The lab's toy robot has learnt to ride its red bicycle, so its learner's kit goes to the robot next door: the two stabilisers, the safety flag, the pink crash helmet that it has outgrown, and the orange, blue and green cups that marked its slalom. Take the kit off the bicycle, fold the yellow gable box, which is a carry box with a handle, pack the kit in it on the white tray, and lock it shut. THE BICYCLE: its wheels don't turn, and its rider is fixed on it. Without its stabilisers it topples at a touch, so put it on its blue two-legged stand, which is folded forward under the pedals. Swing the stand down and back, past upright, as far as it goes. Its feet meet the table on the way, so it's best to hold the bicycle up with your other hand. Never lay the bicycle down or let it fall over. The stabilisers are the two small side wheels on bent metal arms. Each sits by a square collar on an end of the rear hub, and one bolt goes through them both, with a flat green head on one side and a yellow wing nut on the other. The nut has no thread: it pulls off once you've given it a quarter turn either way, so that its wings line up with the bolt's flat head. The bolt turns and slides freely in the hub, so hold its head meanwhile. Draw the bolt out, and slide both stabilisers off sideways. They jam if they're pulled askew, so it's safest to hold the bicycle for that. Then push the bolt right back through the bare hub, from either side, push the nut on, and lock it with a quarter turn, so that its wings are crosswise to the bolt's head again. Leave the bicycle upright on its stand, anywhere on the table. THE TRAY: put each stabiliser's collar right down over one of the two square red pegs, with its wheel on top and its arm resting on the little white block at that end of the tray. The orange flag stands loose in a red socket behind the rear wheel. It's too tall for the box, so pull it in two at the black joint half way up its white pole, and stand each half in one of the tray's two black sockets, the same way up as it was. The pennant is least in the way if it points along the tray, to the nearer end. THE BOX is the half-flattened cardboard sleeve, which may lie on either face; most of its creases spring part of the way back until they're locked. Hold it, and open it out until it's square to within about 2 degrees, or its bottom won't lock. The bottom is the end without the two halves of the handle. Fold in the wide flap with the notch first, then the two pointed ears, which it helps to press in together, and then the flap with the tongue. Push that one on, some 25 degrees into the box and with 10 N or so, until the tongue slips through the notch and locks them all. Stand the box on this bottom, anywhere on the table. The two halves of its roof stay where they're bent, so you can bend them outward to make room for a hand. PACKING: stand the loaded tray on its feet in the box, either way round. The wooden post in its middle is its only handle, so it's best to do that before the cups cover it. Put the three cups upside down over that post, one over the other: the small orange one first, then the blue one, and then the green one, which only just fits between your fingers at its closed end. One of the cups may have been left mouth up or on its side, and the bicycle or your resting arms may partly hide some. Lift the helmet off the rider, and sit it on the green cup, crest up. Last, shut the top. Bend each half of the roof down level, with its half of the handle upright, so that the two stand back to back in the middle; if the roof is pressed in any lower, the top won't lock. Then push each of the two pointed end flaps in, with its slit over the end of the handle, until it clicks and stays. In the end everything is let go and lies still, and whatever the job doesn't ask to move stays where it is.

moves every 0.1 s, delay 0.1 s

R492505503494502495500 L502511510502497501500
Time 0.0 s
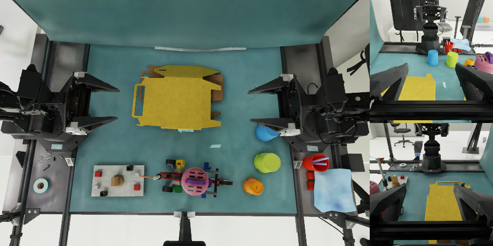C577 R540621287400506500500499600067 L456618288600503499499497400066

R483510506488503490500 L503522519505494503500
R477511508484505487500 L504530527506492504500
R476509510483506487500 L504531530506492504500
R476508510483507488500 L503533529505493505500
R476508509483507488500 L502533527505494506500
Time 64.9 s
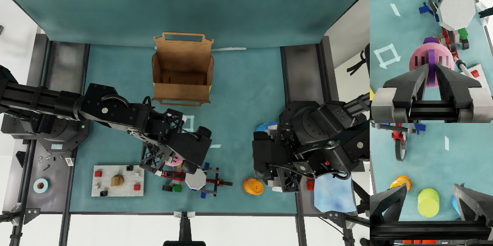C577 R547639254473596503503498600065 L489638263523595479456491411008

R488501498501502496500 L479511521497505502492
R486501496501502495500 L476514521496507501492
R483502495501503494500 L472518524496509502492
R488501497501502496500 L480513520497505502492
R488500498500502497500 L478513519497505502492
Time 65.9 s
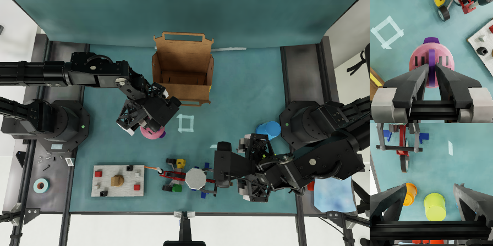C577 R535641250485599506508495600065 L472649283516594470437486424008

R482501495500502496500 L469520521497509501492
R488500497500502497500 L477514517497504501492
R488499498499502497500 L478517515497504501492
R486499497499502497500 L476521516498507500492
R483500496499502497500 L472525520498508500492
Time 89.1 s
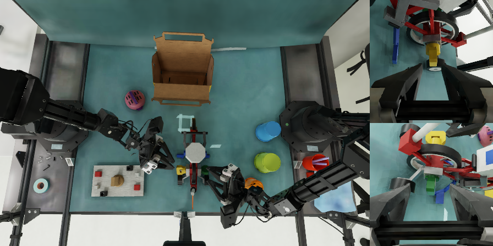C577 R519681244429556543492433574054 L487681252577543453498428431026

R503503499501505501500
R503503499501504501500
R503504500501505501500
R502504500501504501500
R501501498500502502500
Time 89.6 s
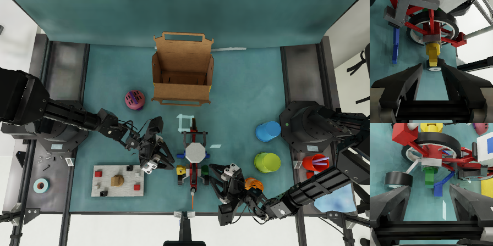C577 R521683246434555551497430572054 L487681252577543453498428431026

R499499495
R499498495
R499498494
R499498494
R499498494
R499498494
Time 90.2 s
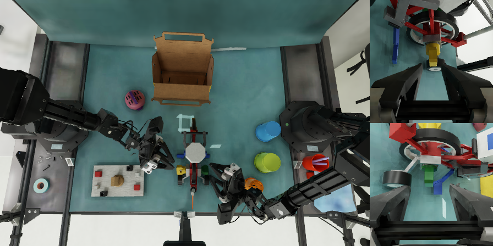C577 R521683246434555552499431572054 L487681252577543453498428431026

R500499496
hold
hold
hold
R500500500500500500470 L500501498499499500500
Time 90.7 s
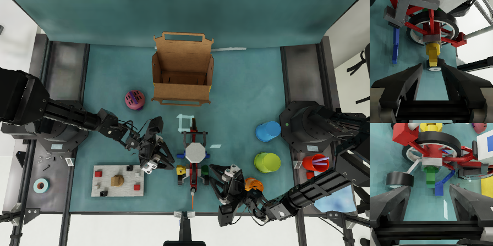C577 R521683245433554551499431572054 L487681252577543453498428431026

R500501500500500500470 L500501496498499500500
R497499499499502500481 L500501496
R494499499499504500500 L499501497
R494499500499504500500 L505502496
R497500502 L511505493
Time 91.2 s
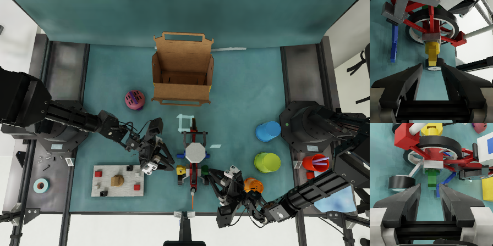C577 R519682244434554551501432573024 L488682251577543453499427432026

R493505508 L514507491
R488510513 L516507491
R487509513 L512505493
R490505510 L508503496
R495504506 L504501498
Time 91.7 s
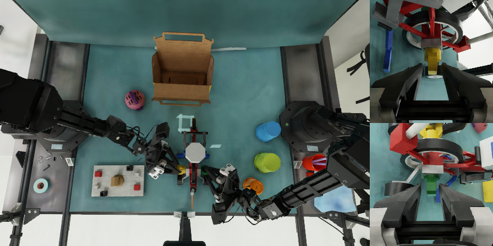C577 R517684246434554552501431573024 L492684247577543452499427432026

R497504504 L503500499
R498503505 L502498499
R498503505 L502498500
R498503505499501499476 L501498499500500500474
R498503505499501499476 L501498499500500499474
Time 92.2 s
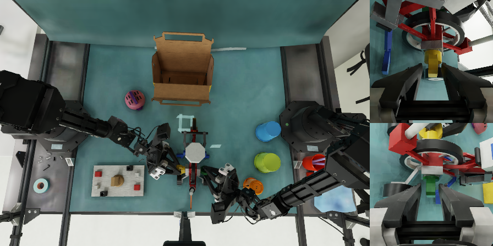C577 R516684246434554552501431573017 L493685247577543453499427432020

R499502504500500499488 L501498499500500499487
R500502504500501499489 L501497500500500499490
R499501504500501499489 L501498500499500500490
R500501504 L501498500499500500490
R500501503493501500490 L501498501507499500490
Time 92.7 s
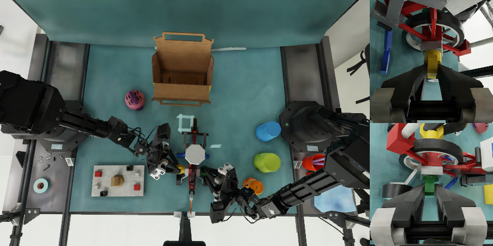C577 R516685246434554552501432573011 L493685247577543453499427432011

R500501503486501500490 L501498500515500500490
R500502503481500499490 L500498500519500500490
R500502503479500499490 L501497500519499500490
R500502503479500500490 L501497500519499500490
R500501503479500500490 L501497500518499501490
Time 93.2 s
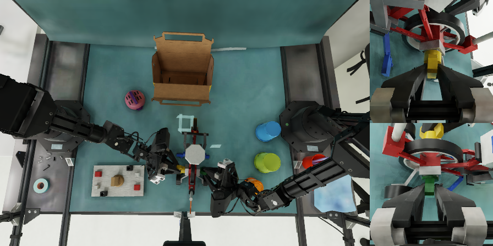C577 R515685246434564539502450586011 L493686247577553464498446416011

R500501503479499499490 L501497500516499501490
R500501503479499499490 L501496499514499501490
R500502503480499499490 L501497499512498500490
R500502502481499500490 L501497498511498500490
R501502503481499500490 L501496498510498500490
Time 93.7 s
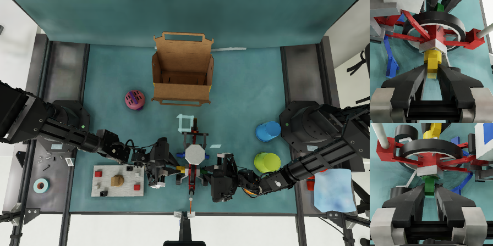C577 R515685246434573517503480598011 L493686248577560480498470405011

R500501503481499500490 L501497499510498501490
R501502502488499499490 L501497499510498500490
R501501503495499499490 L501497498511499500490
R501502503 L502497499512498500490
R502502504 L503497499513498500490
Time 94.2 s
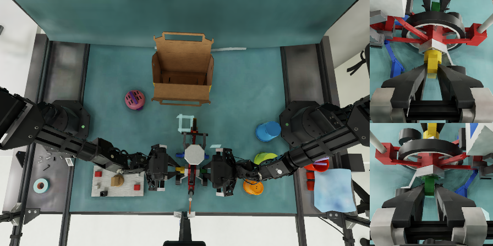C577 R515685246433575501503501600011 L492686248577564494498493400011

R502502503 L502498498508498500490
R502501504 L503497499502498499490
R502502504 L495498499
R502501503 L489498498
R502501503 L488498498
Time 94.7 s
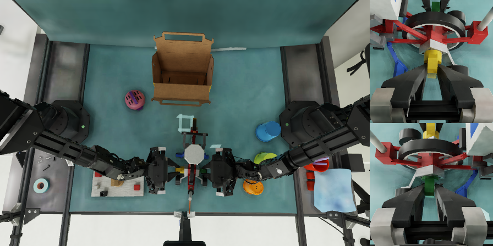C577 R515685246433575501502501600011 L492686248577564500501500400011

R503502503 L487497499
R502501503 L487497499
R502501502 L490497498
R502501503 L492494498
R502501502 L493492498
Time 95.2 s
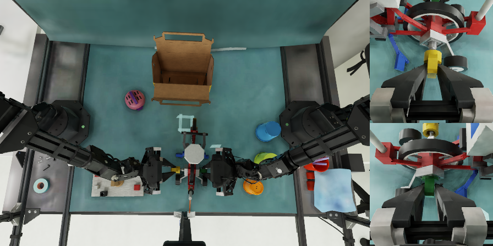C577 R515685246433575501502501600011 L488685248577564501501500400011

R501501502 L493490498
R501502501 L493490498
L493491499
L494495500
L496498501
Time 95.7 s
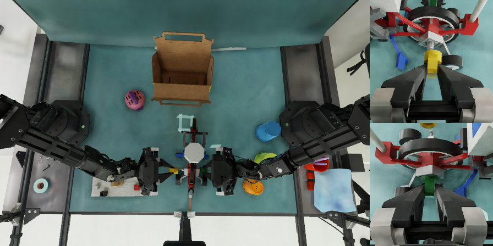C577 R515685246433575501502501600011 L487682247578563500501500400011

L496500500
L496501500
L496501501
R501502501 L496501501
L497500499
R501502501
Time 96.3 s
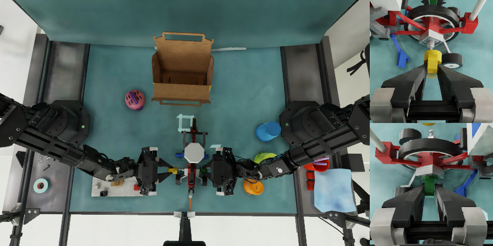C577 R515685246433575501502500600011 L486682247577563500500500400011

hold
hold
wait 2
L490501511502506504490
L480502522504512508490
L484502521504509507490
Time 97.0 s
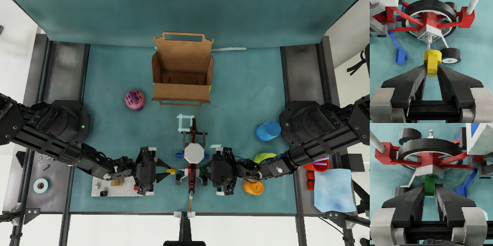C577 R515685246433575501502500600011 L482682249574567495492501400011

L484503526503508507490
L478504528504511508490
L480504524503510508490
L480504528503509508490
L476505529503511509490
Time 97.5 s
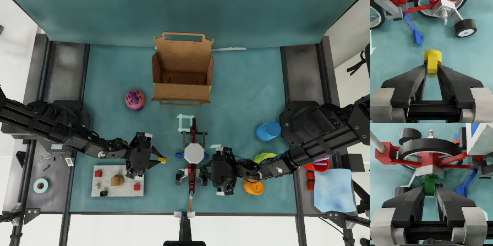C577 R515685246433575501502500600011 L475682258567573489478505403011

L477506529503510508490
L477505531502508508490
L474506530502509509490
L472506531502510509490
L472507532502509509490
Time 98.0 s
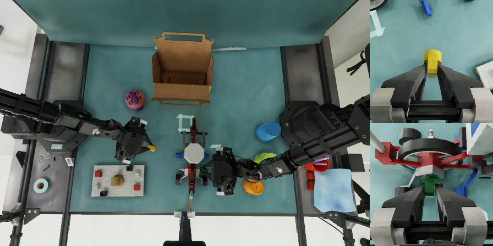C577 R515685246433575501502500600011 L464683271555581481460506408011

L473507530501507509490
L477507526500506509490
L482506519499504507490
L487507513499502505490
L491508509499501504490
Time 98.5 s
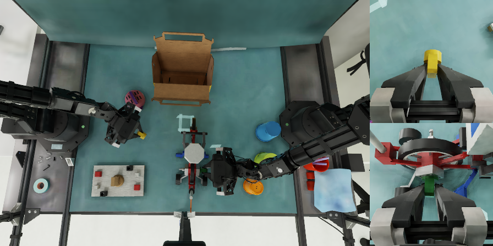C577 R515685246433575501502500600011 L455684282546586478451504413011

L494512506499501503490
L496514504499500503490
L497514502499498503490
L497513502499497503490
L498514501499498503490
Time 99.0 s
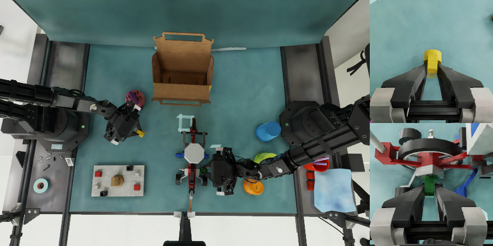C577 R515685246433575501502500600011 L454687283545587478449504414011

L497515501499499503490
L497515500498499503490
L497515501498498503490
L497513501498497503490
L497510501499497503490
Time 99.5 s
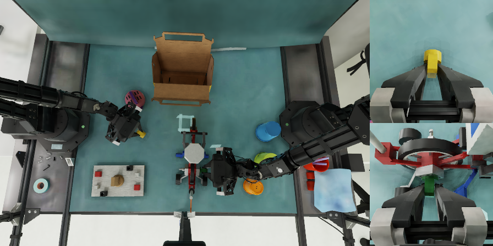C577 R515685246433575501502500600011 L454690283544587477449504414011

L498508502499498502490
L497507501499499502490
L497507501499498503490
L496507501499498503490
L497505501
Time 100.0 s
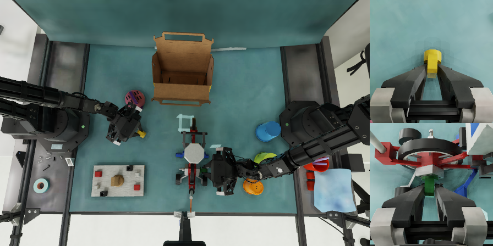C577 R515685246433575501502500600011 L454692283544587478450503414011

L499503500
hold
hold
hold
hold
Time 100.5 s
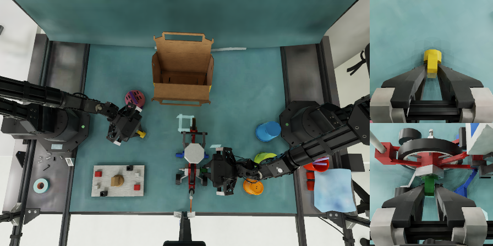C577 R515685246433575501502501600011 L454692283543587478450502413011

L500500500500500500518
L500500500500500500518
L500500500500500500514
hold
hold
hold
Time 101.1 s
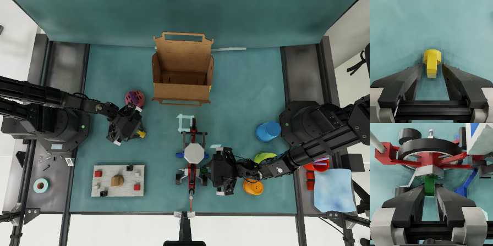C577 R515685246433575501502501600011 L454692283543587478450502413028

hold
L497492502
L492485504
L492480505
L493480505
L495486502
L498491501
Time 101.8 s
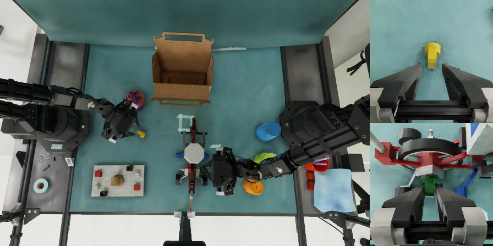C577 R515685246433575501502501600011 L451687285543588477451502413028

L506492495500499497526
L512491491500496496526
L521490482499493493516
L529488473499493491500
L534487469498491489500
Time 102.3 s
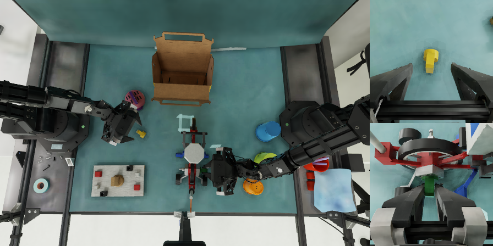C577 R515685246433575501502501600011 L455684280549585480458503409054

L526490476499494492500
L526494475499493492500
L528497472499492492500
L532498466498491490500
L525497473499493492500
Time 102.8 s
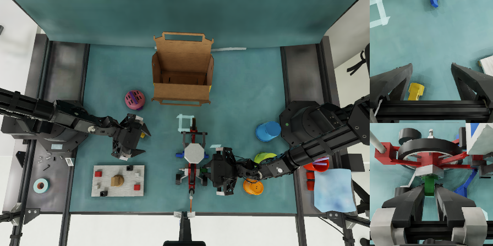C577 R515685246433575501502501600011 L465683268559579485471504405054

L525496473499494492500
L528495471497492490500
L531495465497491489500
L523494471498496491500
L523495470498495490500
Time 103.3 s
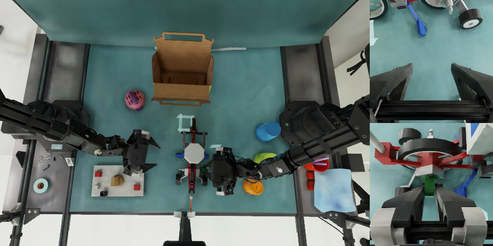C577 R515685246433575501502501600011 L473684258568573490481504402054

L524497469497493488500
L524497465497493487500
L517496471498496490500
L516497477498496491500
L516499480498496491500
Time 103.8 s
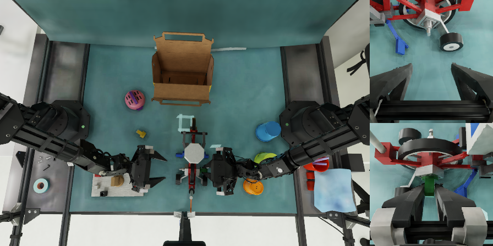C577 R515685246433575501502501600011 L481686247577563496492502400054

L515498480498497491500
L512498481498498492500
L511496483499499493500
L510495485499499494500
L509495485498499495500
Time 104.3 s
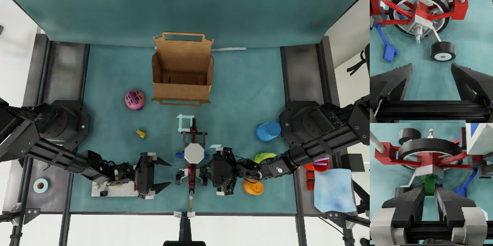C577 R515685246433575501502500600011 L485688243582557500498502400054

L508495486498499495500
L508495486498499495500
L507494487498499495500
L506493489498500496500
L504492491498501496500
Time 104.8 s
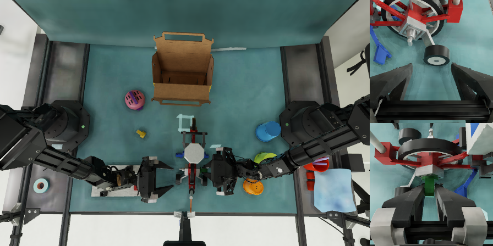C577 R515685246433575501502500600011 L486690241583555501501501400054

L504491492498501497500
L504491493499501497500
L503491493499501497500
L503491492499501497500
L502493493499501497500
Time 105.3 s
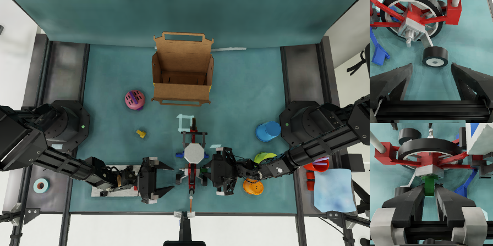C577 R515685246433575501502500600011 L487689240584554501501500400054

L502494495
L502495498
L501497500
L501498500
L501498500
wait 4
L501500502500503500500
L501503502500506500500
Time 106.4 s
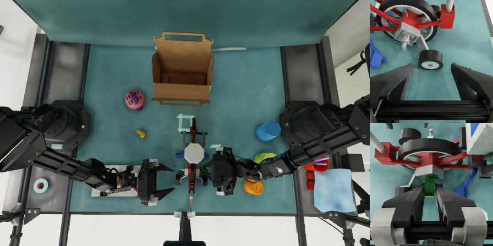C577 R515685246433575501502500600011 L487687238585552499499500400054

L501503503500504500500
L499504506
L507510506
L514516505
L515517505
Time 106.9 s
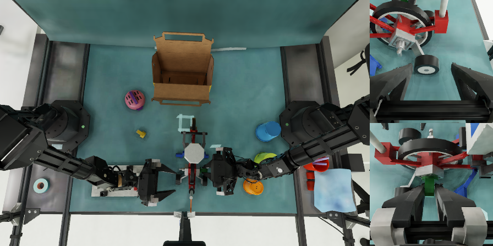C577 R515685246433575501502500600011 L490688237586550495495498400054

L510515505
L504511503
L501509503
L500508503
L499509504
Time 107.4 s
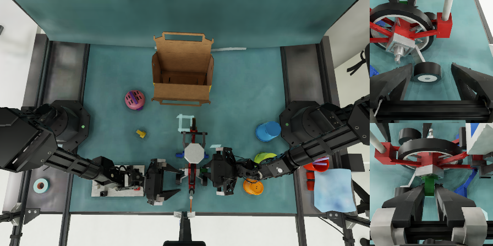C577 R515685246433575501502500600011 L493689237586551495495499400054

L499508504501500502460
L499508504501500502460
L499507503501500502460
L499506503501500502461
L499506503501500502461
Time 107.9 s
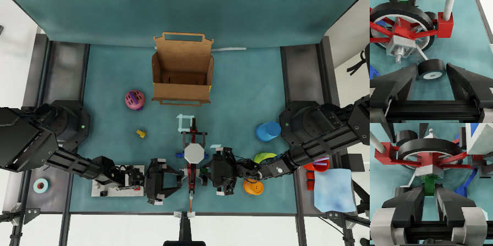C577 R515685246433575501502500600011 L493690238586551495495499400040

L499506503501499502461
L494506503
L489506503
L481507503
L476506504
